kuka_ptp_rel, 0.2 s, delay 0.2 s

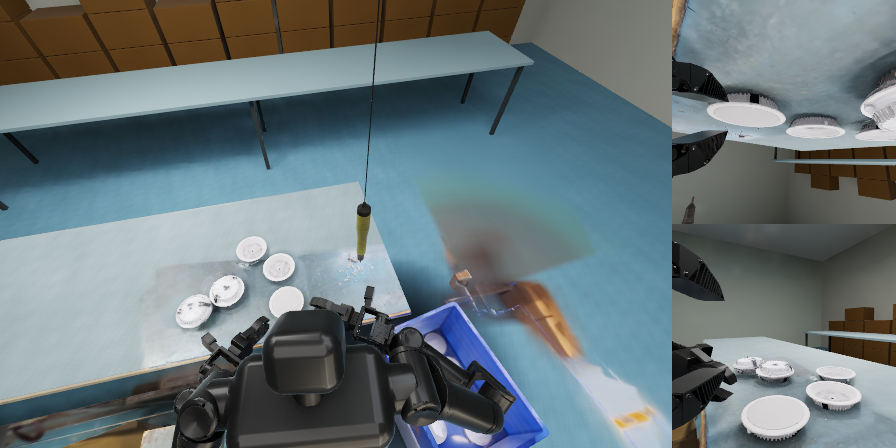R joints 15 -51 20 -145 -128 15 -13, 292 12 195, 43 90 -7, -3 -6 -100, 71. L joints 50 17 26 -137 118 39 17, 300 196 61, 77 -54 -33, 27 -19 94, 31. Camera -119 -64 1130, 63 -2 -78, -7 -100 -3

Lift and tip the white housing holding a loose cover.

R: GRIP(70.3)
L: PTP_REL {A1 -2.01, A2 2.51, A3 -5.18, A4 3.22, A5 -3.51, A6 -4.19, A7 -4.84}
L: GRIP(15.6)
